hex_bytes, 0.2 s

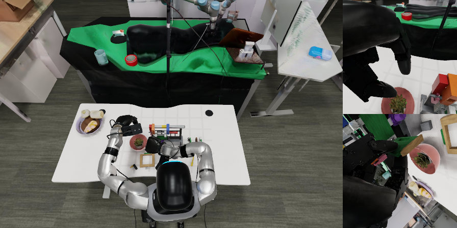R -106 997 457, 5 86 52, -100 4 3, 5, tips -8 82 124, 3 96 123, -44 50 62. L -208 899 517, 38 92 -3, -31 9 -95, 30, tips -15 -67 126, -15 -108 125, -52 -47 58. Camera 1138, -1 82 57, 100 1 0

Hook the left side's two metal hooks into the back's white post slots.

7DD8058087FE81B808FFF800800800800800800800800800800800800800800800A8A800800800800800800800800800
